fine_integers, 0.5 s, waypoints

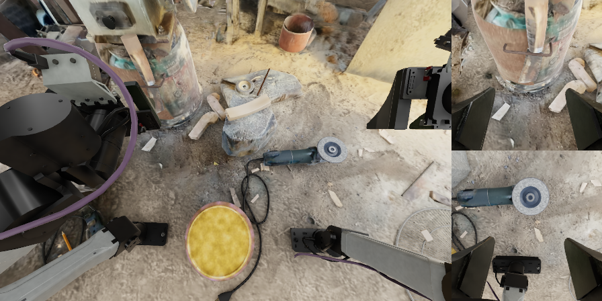R 276 -351 320, 47 0 -88, 2 -100 0, 87. L 306 231 332, 97 16 -20, 16 -99 -4, 87. Camera 94 3 612, 35 3 -94, 3 -100 -2
27586,-35116,32029,-30468,-240,-7607,8700,30581,23080,33159,-23335,-1526,-19003,8700

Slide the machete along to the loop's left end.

27585,-35115,32030,-30467,-240,-7607,8700,30424,23493,34528,-22827,-1948,-19611,8700
